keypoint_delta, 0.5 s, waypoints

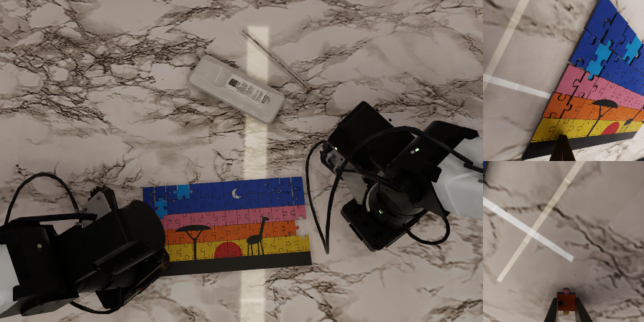R 189 845 197, -4 100 -3, 81 5 59, 15. L -88 843 148, 44 88 20, 72 -47 51, 0. Camera 859, 2 95 32, 100 -2 0

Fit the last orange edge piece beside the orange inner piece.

R499483499505499504491499495 L497503499495504497494503497
